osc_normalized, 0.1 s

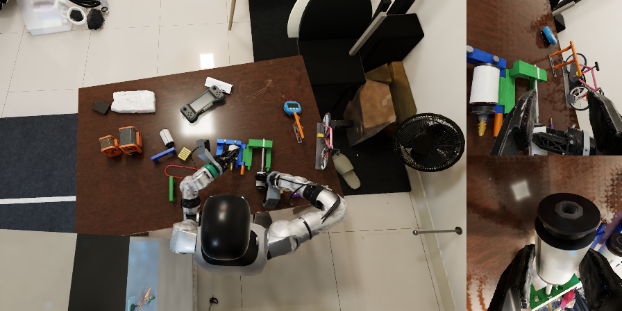R 246 -113 40, 31 42 -85, 8 88 47, 40. L 310 2 176, 70 -65 -28, -21 -57 79, 52. Camera 1 -12 1078, 31 2 -95, 1 -100 -1

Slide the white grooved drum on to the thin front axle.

[0.010, -0.001, 0.000, 0.000, 0.000, 0.000, 0.27, 0.000, 0.000, 0.000, 0.000, 0.000, 0.000, -0.33]
